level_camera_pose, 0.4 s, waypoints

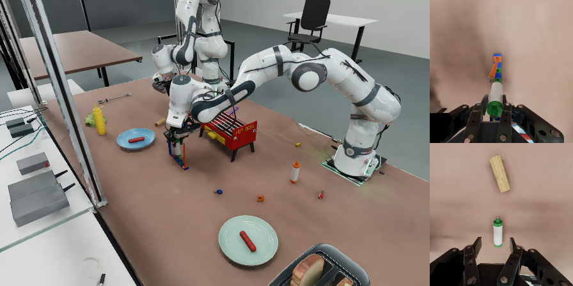R -226 705 1519, 22 97 15, -66 3 75, 59. L -178 699 1068, -15 97 22, -81 1 -58, 28. Camera 806, 0 55 84, 100 0 0
R444676630522597515434503575059 L456675517485597522419501442028

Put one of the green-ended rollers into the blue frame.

R444676630522597515434503575058 L455676517485597522419501442000
